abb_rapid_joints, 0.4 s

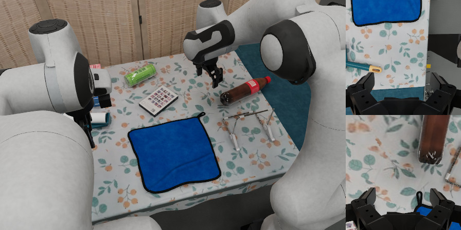R joints 3 22 3 -114 -5 134 33, 596 -204 119, -3 -5 -100, -93 -36 5, 85. L joints -1 -41 0 -153 0 111 45, 325 244 299, -3 -1 -100, -100 2 3, 85. Camera -182 154 954, 60 -17 -78, -27 -96 0
T_ROB_R: MoveAbsJ [2.8,21.8,2.6,-114.4,-5.0,134.2,32.5], vmax, fine, tool0;
T_ROB_R: g_MoveTo 84.8;
T_ROB_L: MoveAbsJ [-1.0,-40.6,0.2,-153.3,-0.5,111.3,45.4], vmax, fine, tool0;
T_ROB_L: g_MoveTo 85.0;

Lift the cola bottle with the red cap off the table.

T_ROB_R: MoveAbsJ [-5.4,17.0,-0.3,-120.1,-0.2,136.8,24.7], vmax, fine, tool0;
T_ROB_R: g_MoveTo 84.7;
